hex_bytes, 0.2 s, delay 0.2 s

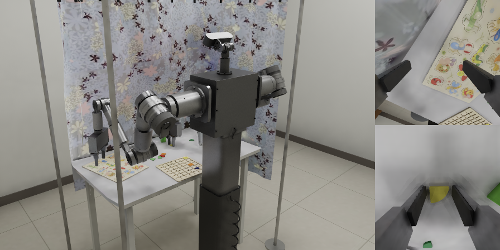R -105 855 1982, 0 100 -1, -71 0 71, 35. L -460 768 1569, -3 100 1, 16 0 99, 80. Camera 868, 0 34 94, 100 0 0

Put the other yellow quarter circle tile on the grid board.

8057FF7FF800800800D71800800800800800800000
